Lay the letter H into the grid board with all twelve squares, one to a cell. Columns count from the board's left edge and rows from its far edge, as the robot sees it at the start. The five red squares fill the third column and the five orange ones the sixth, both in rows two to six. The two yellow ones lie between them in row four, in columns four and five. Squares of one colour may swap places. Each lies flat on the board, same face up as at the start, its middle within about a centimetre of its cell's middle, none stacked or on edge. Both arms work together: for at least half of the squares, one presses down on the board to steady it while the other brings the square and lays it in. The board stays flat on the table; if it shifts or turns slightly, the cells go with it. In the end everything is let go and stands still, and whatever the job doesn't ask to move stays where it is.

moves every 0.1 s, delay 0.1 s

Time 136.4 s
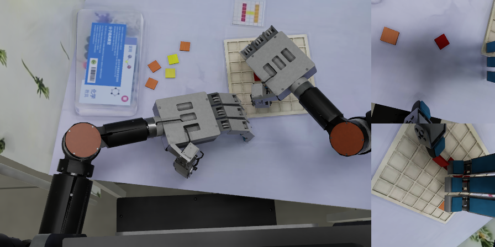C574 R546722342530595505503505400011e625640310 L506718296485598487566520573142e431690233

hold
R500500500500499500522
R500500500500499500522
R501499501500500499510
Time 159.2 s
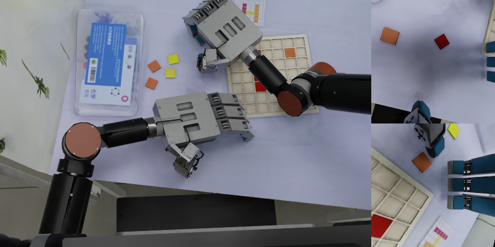C574 R507724365493599513511514402017e601656302 L506718296485598487566520573142e431690233

R501504500
R507502500
R512501500
R509500501
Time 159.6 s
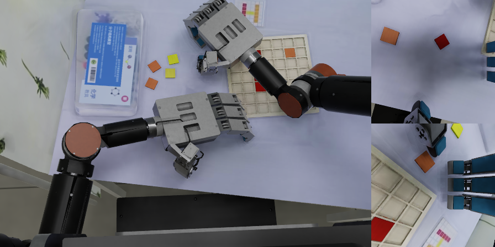C574 R509725365493599513511514402017e601656302 L506718296485598487566520573142e431690233

R509500501
R513500501
R510500501
R505501501
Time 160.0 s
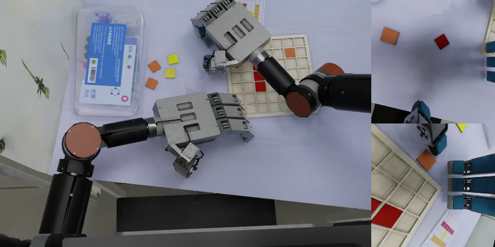C574 R513724365493599513511514402017e605656303 L506718296485598487566520573142e431690233

R503501500
R503499500
R502498500
R501495501
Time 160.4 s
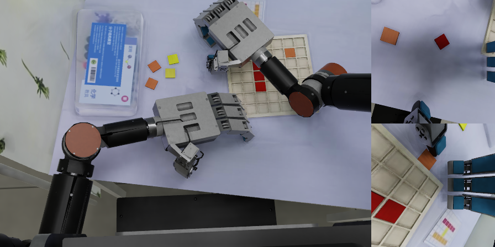C574 R514724366493599513511514402017e606655304 L506718296485598487566520573142e431690233

R501493501
R502493501
R503493500
R505493500
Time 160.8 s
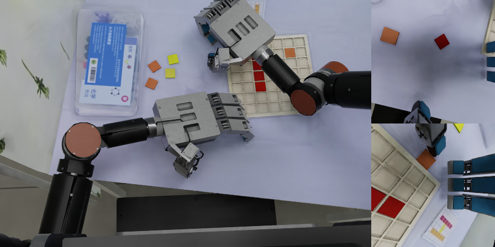C574 R515722366493599513511514402017e608654305 L506718296485598487566520573142e431690233

R506494501
R506495501
R507496501e504492503
R507497501e503493503
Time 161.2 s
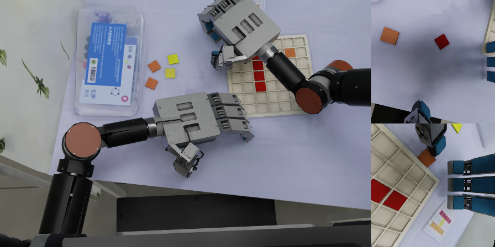C574 R517719366493599513511513401017e611652306 L506718296485598487566520573142e431690233

R507498500
R506499500
R506500501
R503500501
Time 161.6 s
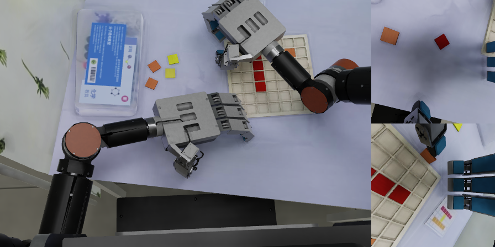C574 R520718366493599513511514402017e613650307 L506718296485598487566520573142e431690233

hold
R500499500
R501498500
R501496500
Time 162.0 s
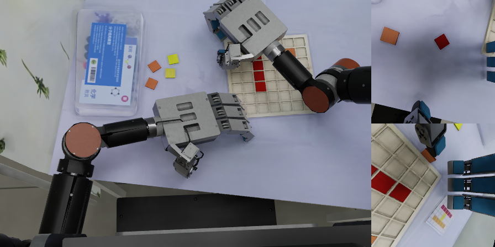C574 R520718366493599513511514402017e613649307 L506718296485598487566520573142e431690233

R500495500
R501497498499501499512
R502500496498503499512
R501501495497503499506
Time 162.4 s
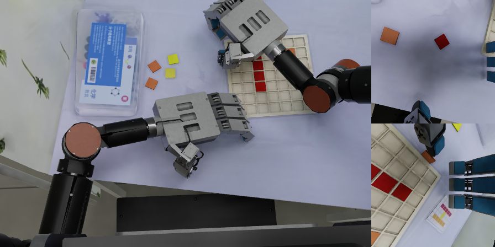C574 R521717366495599512509513401025e614648308 L506718296485598487566520573142e431690233

R501501495497502499500
R501500496498502499500
R501500497
R500500498499502500500
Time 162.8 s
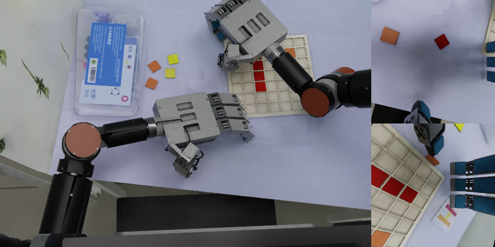C574 R521717364497600509506509401028e615648308 L506718296485598487566520573142e431690233

R501500498498502499500
R500500496
R500500498499501500500
R501500498499502499500
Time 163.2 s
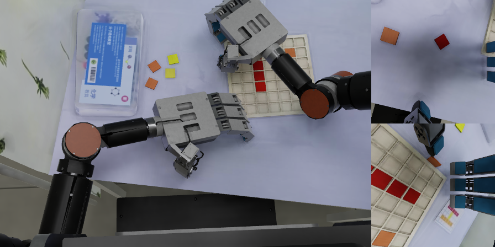C574 R521717363498600507504507400028e615648308 L506718296485598487566520573142e431690233

R501500497499502499500
R500500497
R500500498498501500500
R501501498
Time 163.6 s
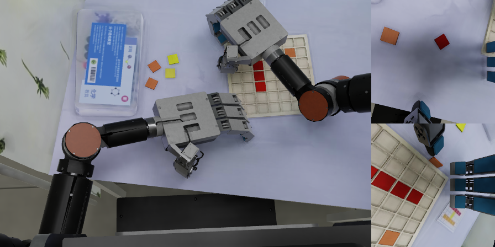C574 R522717362499600505502505400028e615648308 L506718296485598487566520573142e431690233

R501500498499501499500
hold
R499498499
R500497499
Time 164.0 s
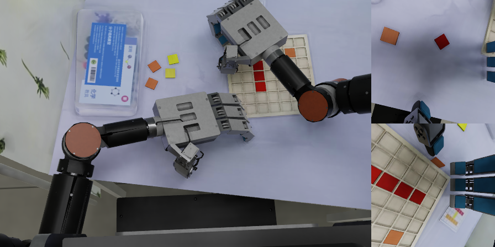C574 R522717361500600504500504400028e615648308 L506718296485598487566520573142e431690233

R500498500
hold
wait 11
R500506501
R500511502
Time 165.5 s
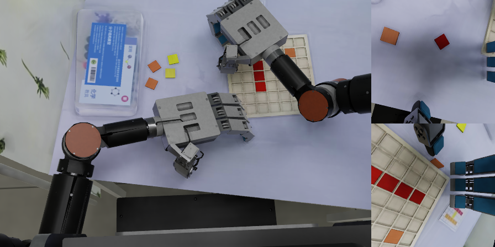C574 R522717361500600504500504400028e615648308 L506718296485598487566520573142e431690233

R499510501
R499508500
R500508499
R500506499500501500493
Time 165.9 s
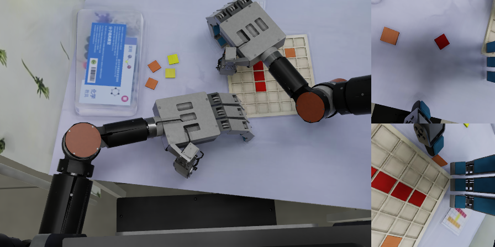C574 R522721362500600504500504400028e614650307 L506718296485598487566520573142e431690233

R500503500500501500493
R499501500500500500485
R499500500500500500488
hold
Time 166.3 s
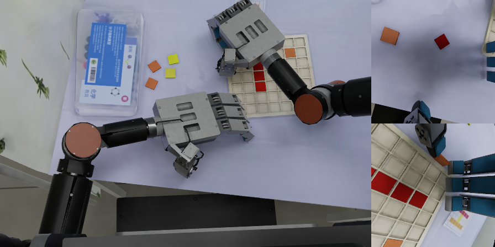C574 R522722362500600504500504400012e613651307 L506718296485598487566520573142e431690233

hold
hold
hold
R500499499
R500495499
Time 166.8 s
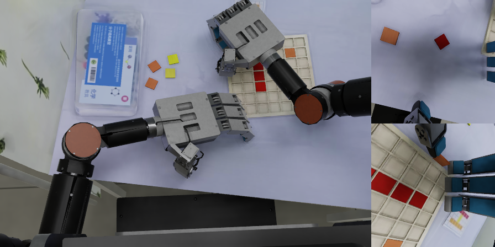C574 R522722361500600504500504400011e613650307 L506718296485598487566520573142e431690233

R500491500
R501488501499500493500
R501486501499500486500
R498488500500500491500
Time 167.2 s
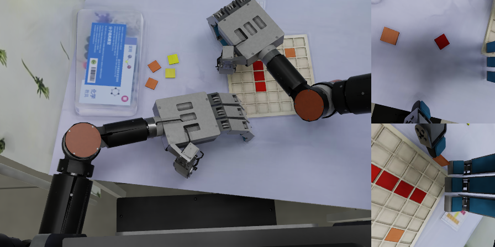C574 R522719362509600503500503400011e613647308 L506718296485598487566520573142e431690233

R498489499500501491500
R499487499499501486500
R497489499499500490500
R498494500
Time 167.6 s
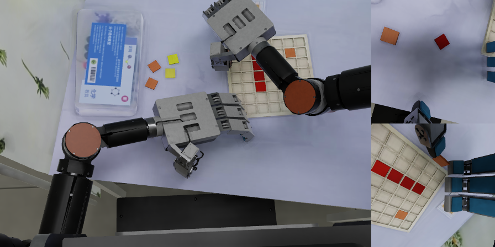C574 R522714362526596503499503400011e608640309 L506718296485598487566520573142e431690233

hold
hold
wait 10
R500500499e500499500
R500501496501499501500e500495501
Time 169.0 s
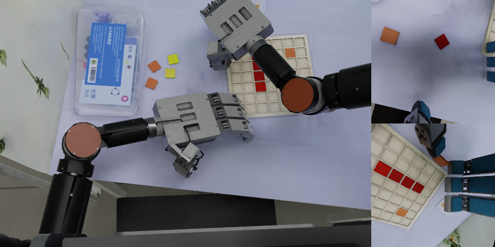C574 R522713361528596503500503400011e607638310 L506718296485598487566520573142e431690233

R502502492501497501500e499488501
R507503489501496500500e499482502
R513504488501497500500e499479501
R521507489501497499500e499477501
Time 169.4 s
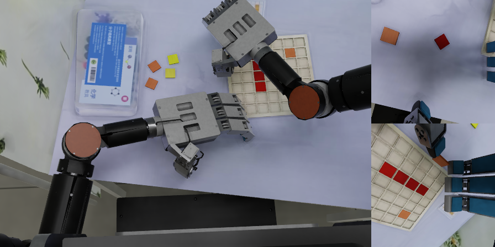C574 R524714356526597505504504400011e606631310 L506718296485598487566520573142e431690233

R529508492501497498500e499475500
R539509494501498497500e500474499
R546507498e501475498
R551505502501500497500e501476497
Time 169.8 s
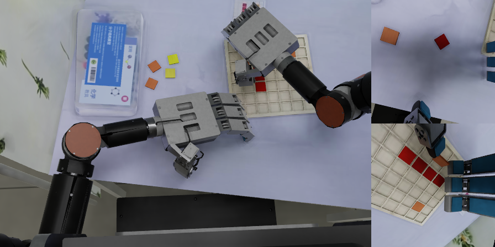C574 R540718354526596506507504400011e606621310 L506718296485598487566520573142e431690233

R553501505500501497500e502477497
R551498506500502497500e503480497
R546496507501503497500e502484497
R535496506e502489497
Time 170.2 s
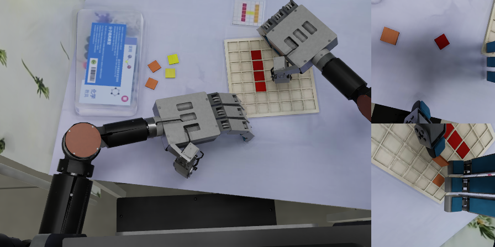C574 R559718357529595505504504400011e607613309 L506718296485598487566520573142e431690233

R520497504e501493499
R507498501e500497499
R501499500
hold
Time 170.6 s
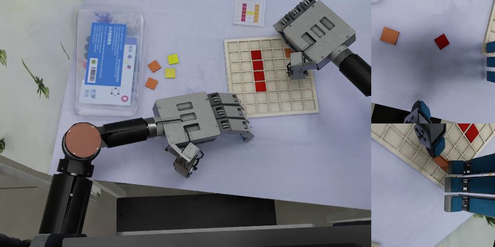C574 R566717358530595506503505400011e608611308 L506718296485598487566520573142e431690233

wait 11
R500506500
R500512500500501500500
R499515499
R499510499
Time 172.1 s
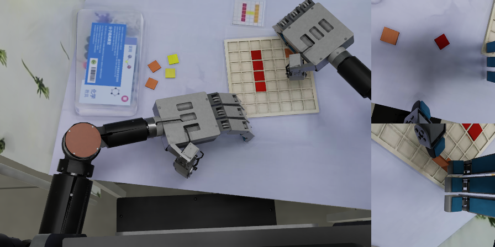C574 R566721358530595505502505400011e607613308 L506718296485598487566520573142e431690233

R500505500
R500503500
hold
hold
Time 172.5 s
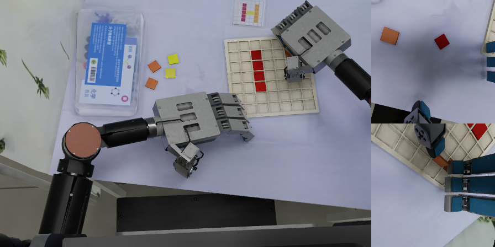C574 R566722358530595505502505400011e607615309 L506718296485598487566520573142e431690233

R500501500500500500522
R500500500500500500522
R500499500500500500510
R500499500
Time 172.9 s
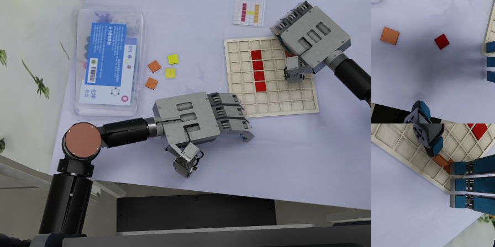C574 R566722358530595505503505400029e607615309 L506718296485598487566520573142e431690233

R500497500
R500495500
R500497505503497501488
R500499510505494502488
